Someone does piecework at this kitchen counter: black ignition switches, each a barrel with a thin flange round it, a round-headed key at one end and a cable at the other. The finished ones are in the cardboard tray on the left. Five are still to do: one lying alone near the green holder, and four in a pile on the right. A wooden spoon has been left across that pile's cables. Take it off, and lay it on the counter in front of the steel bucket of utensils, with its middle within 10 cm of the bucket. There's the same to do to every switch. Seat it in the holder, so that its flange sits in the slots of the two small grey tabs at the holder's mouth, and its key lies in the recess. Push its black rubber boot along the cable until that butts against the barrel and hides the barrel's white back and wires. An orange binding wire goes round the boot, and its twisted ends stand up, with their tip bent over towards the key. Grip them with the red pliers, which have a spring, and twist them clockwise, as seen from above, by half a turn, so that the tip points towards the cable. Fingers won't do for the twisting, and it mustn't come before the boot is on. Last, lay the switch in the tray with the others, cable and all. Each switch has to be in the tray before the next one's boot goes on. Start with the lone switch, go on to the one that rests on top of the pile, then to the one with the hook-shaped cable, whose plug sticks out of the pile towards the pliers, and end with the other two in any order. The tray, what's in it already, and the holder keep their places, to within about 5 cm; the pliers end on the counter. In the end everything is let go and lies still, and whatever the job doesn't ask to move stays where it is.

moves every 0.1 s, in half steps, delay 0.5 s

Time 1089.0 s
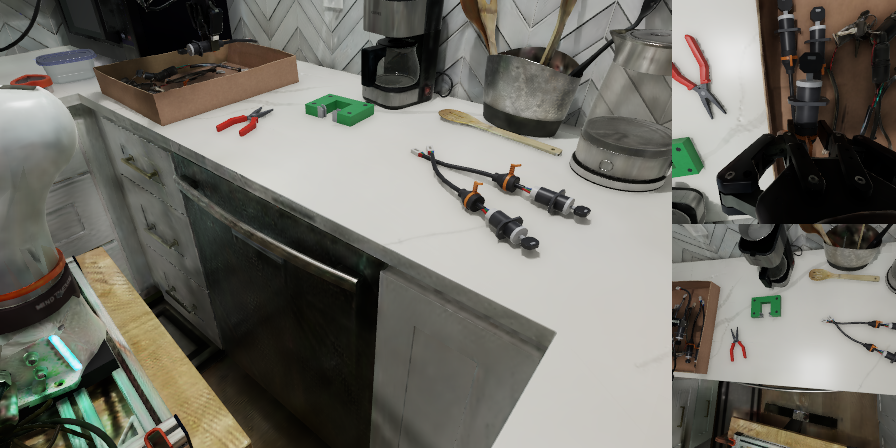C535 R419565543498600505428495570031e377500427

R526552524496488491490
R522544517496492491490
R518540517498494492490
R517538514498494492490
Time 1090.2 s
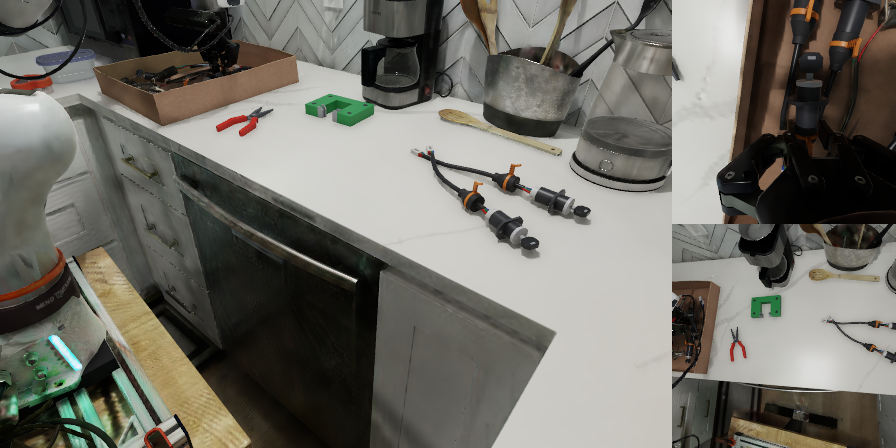C535 R422588552500600503415498552031e383512436

R504506500
R504502500
R505500498
R505498498
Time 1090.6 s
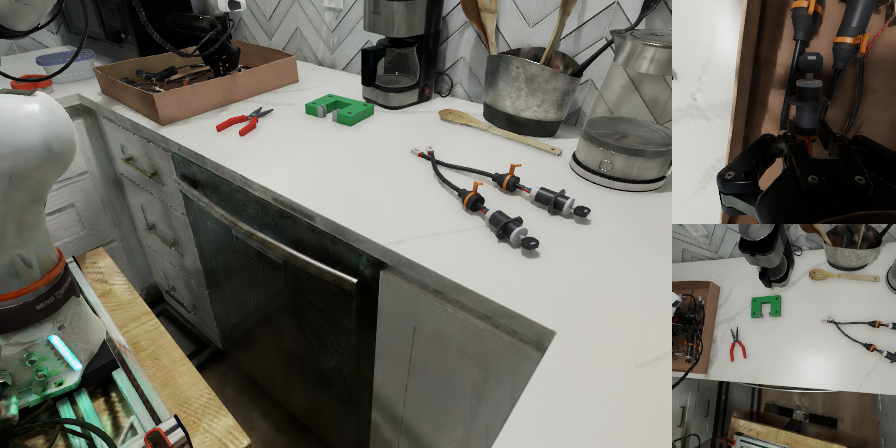C535 R422591553500600503415498552031e383513437

R505498498
R504498500
hold
hold
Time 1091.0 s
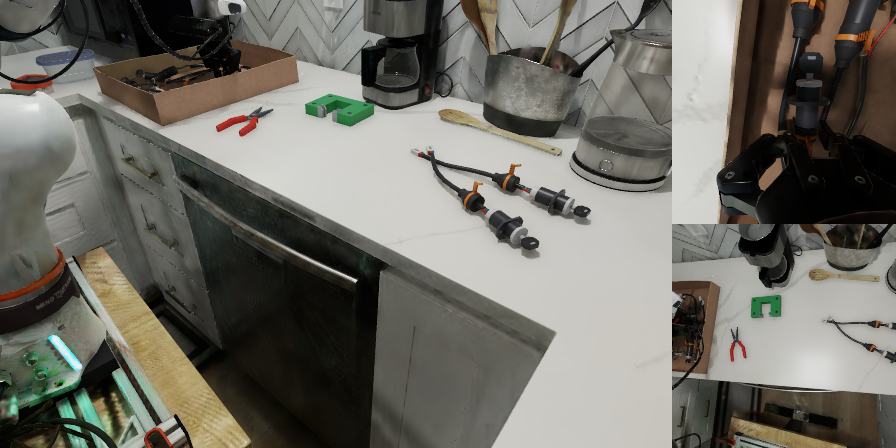C535 R422592553500600503415498552031e383514437

hold
hold
R500498500499500497514
R501498498499500497511
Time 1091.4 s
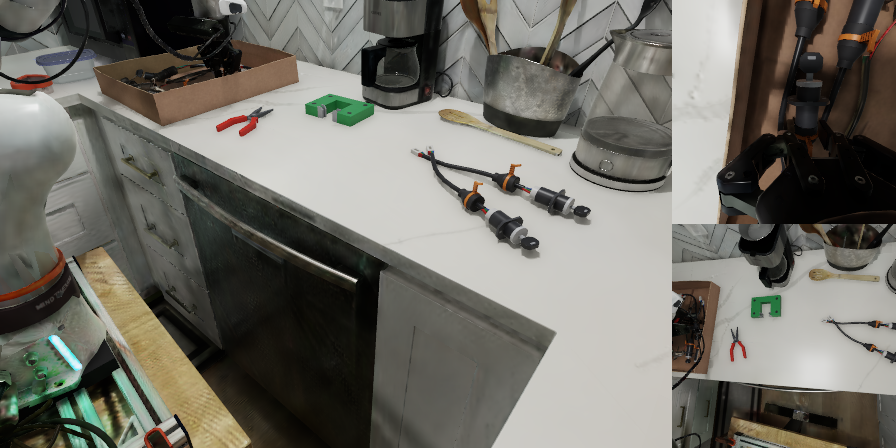C535 R423592553500600503414498551031e383514437

R501500498499500497511
R501500498499500497510
R502474497
R502450497
R504410493
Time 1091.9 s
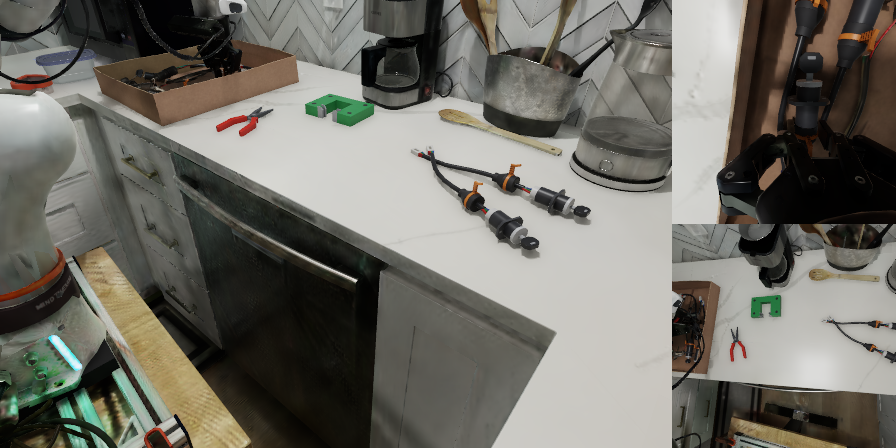C535 R423591553500600503414498551032e383514437

R505378487
R530376459496498502500
R553388434495494504500
R567428418495490504500
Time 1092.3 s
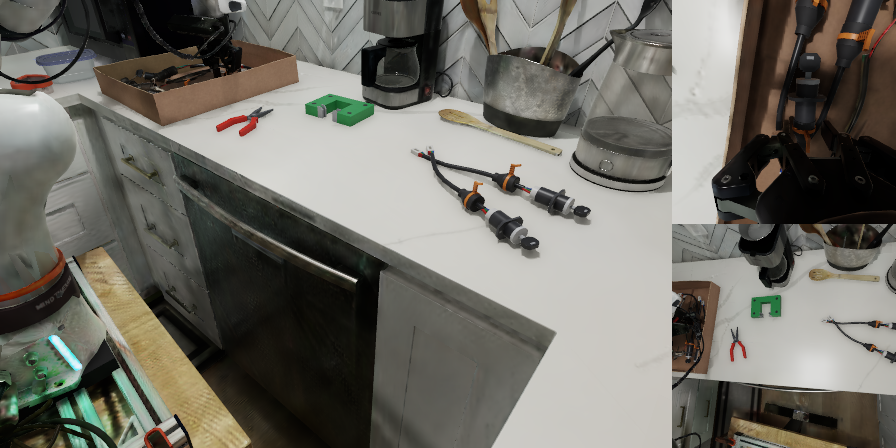C535 R423590554502600504413500550042e384513437

R569464410496486507500
R562492406495486509500e504422447
R535504426496490507500e500436456
R530508430498490508500
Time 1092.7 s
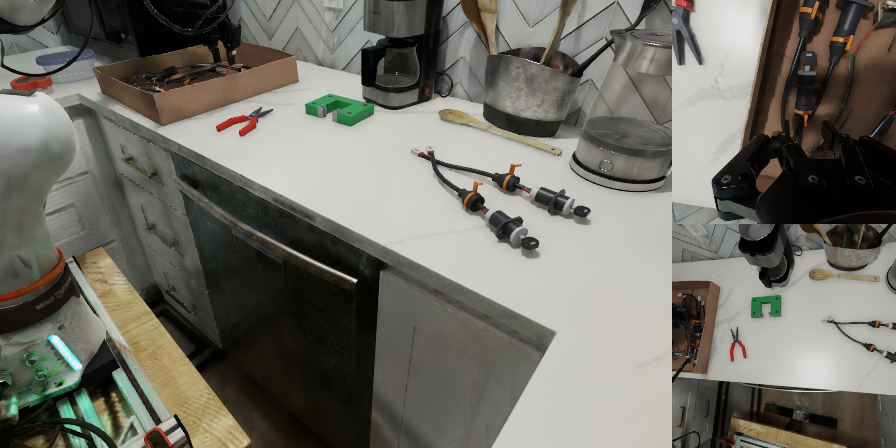C535 R427573552504600504412501548042e386509435

R530506430500486509500
R539506423501484507500
R525504436501488507500
R528502433502488508500
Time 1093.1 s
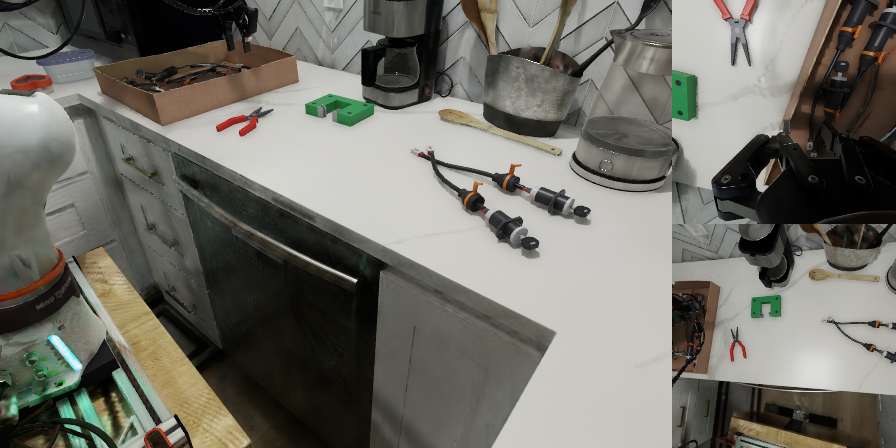C535 R440568542504600501410503543042e388502430

R535502430501488507500
R547504421502486505500
R532504435502490505500e511452456
R533504434502490505500
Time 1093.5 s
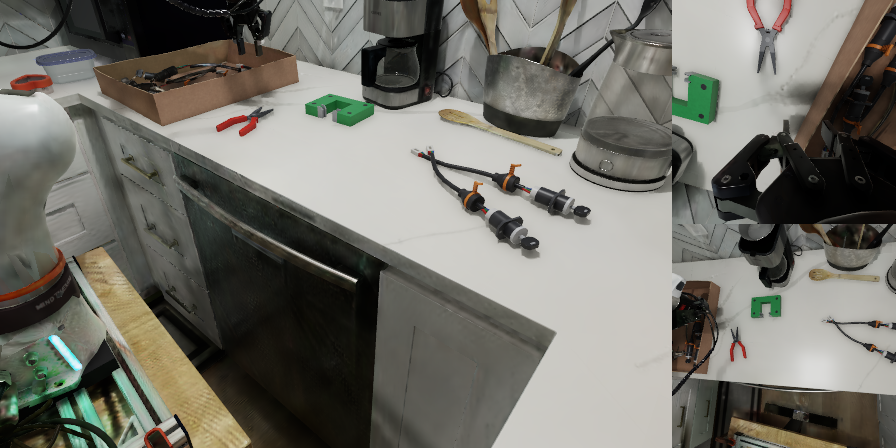C535 R448568534503600500407503537042e389497427

R535504430502488505500
R542504425502486508500
R528504438502488508500
R532504435502488508500
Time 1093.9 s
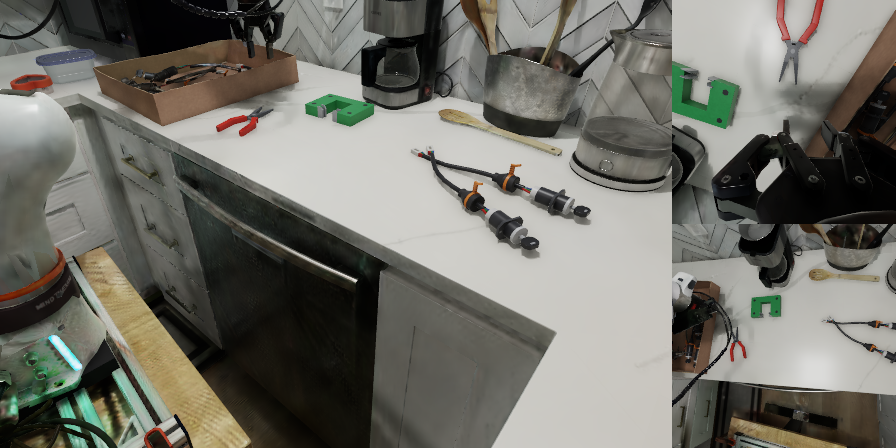C535 R457568525503600500405503532042e391492423

R536504433503486506500
R544506426502486505500
R530506439502488505500
R532506435503488506500e521464454
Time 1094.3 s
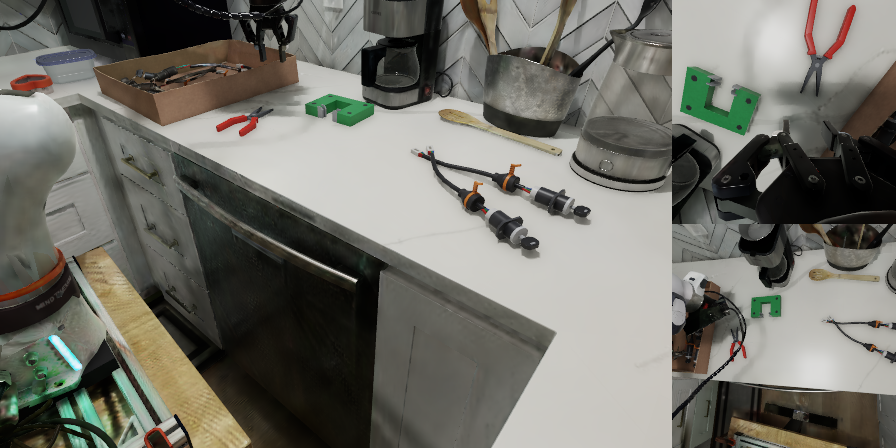C535 R464568518502600499404502527042e393488419

R536506433504486505500e523464451
R542506425504486505500
R525506440503488506500
R523506439503488506500
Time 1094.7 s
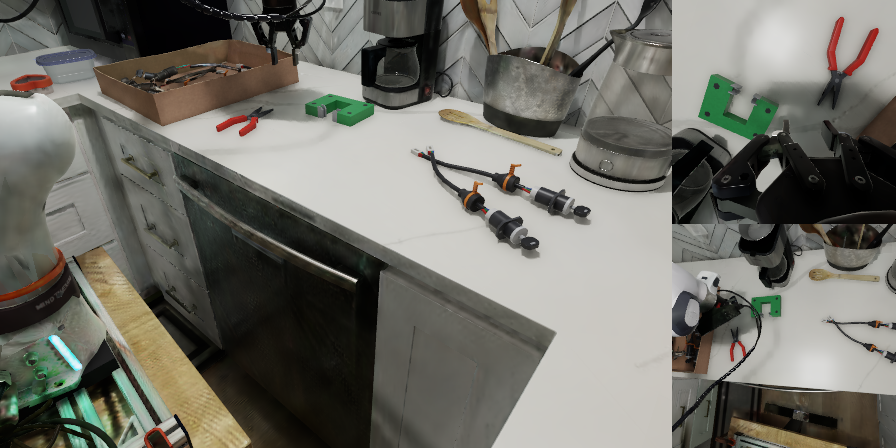C535 R472568510501600499402502521042e396486416

R526506437503486506500
R535508430504484505500
R525508443504488505500
R525508439504488505500
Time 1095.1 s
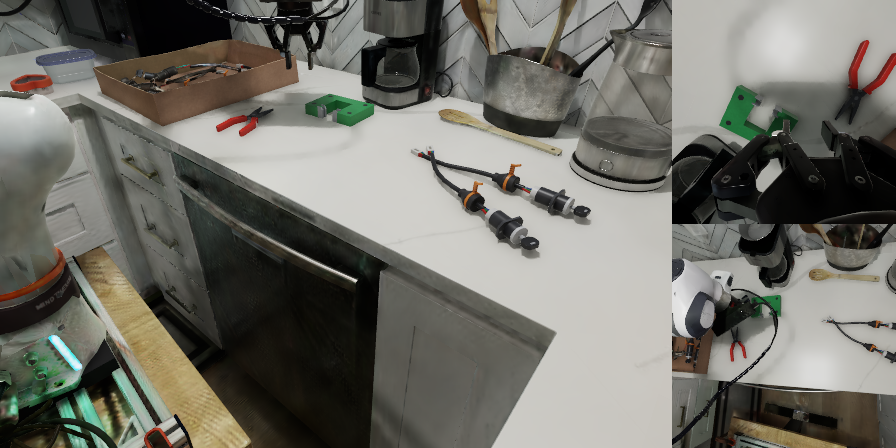C535 R482568500502600498401502515042e399483412

R528508433504486505500
R538508425504484505500
R525508439504488505500
R526508437504488505500
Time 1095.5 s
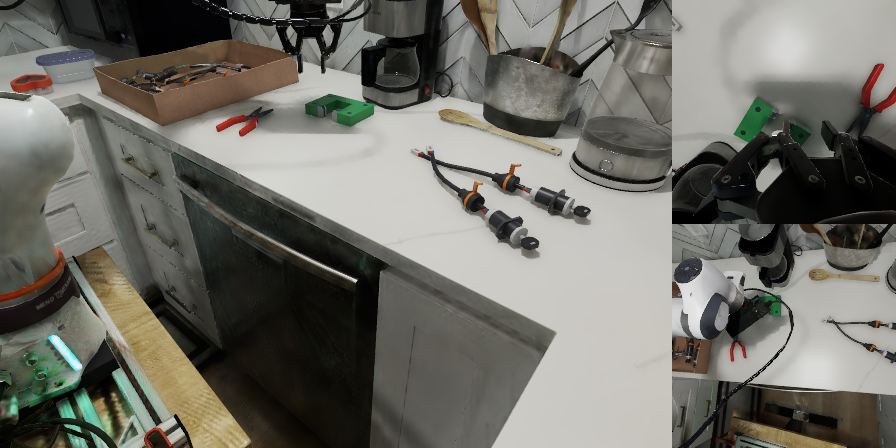C535 R489568492502600498400502510042e402481410

R528508433502486504500
R537510427502484504500e525480456
R524508442504488505500e520482461
R525508440504486505500
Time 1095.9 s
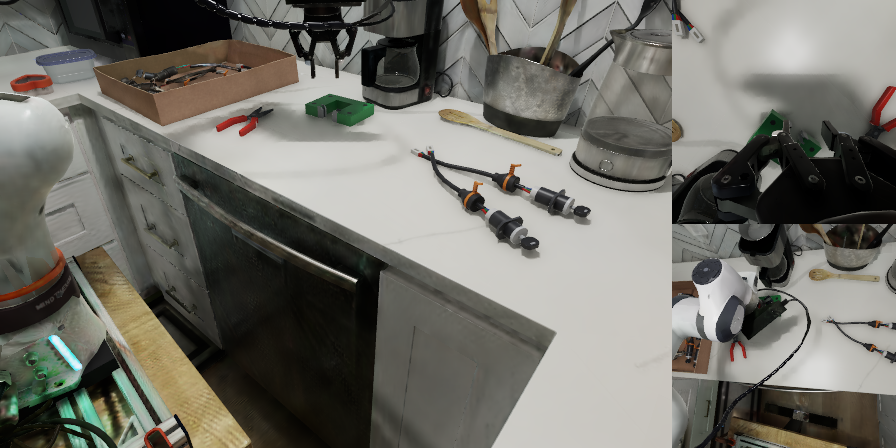C535 R496568483501600498400501504042e405480407

R524508438506484506500
R529510432505482503500
R519510446505488503500
R520510445505488503500
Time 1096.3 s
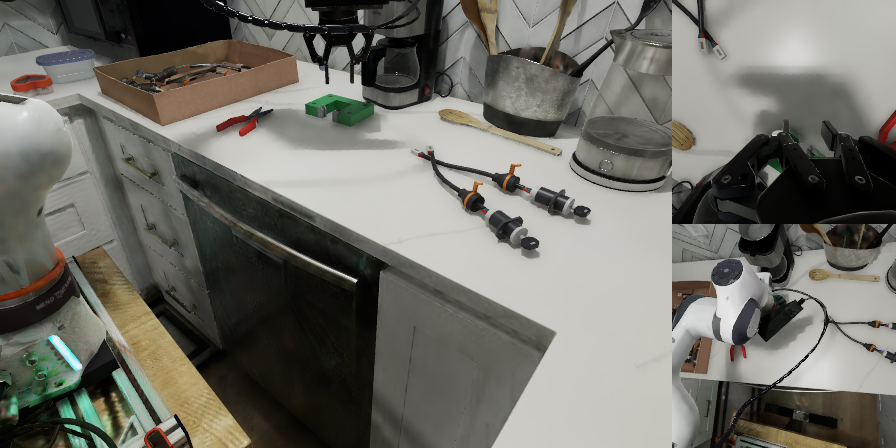C535 R504568474501600497400501498042e407479404

R523510439504486505500
R530510430504484505500
R521510443505486503500
R520510440505486503500e514488467
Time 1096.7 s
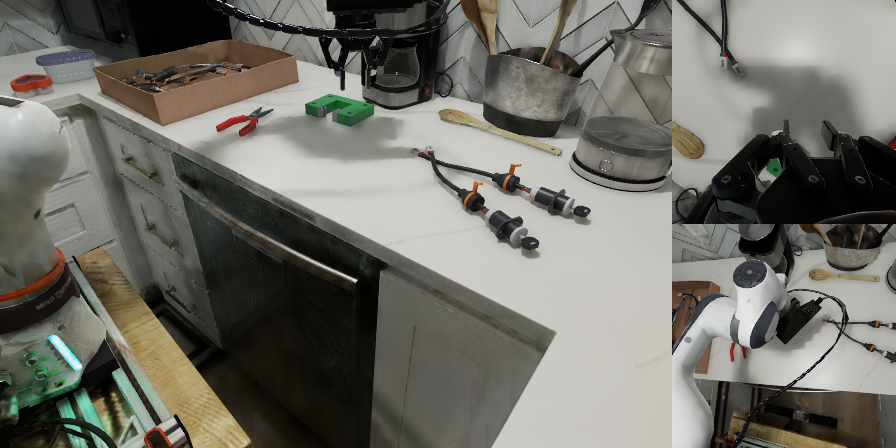C535 R511568464501600497400501491042e411478402

R523510439505486503500
R529512432505484503500
R518510448505488503500
R519510446505486503500
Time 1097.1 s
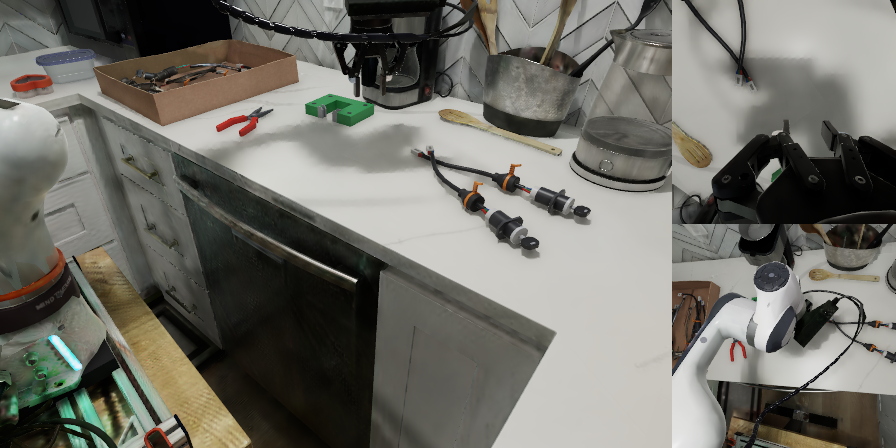C535 R518568455501600497401501484042e413478400

R522512446507484504500
R531512437507482504500
R522512453507488504500
R525514452507490504500
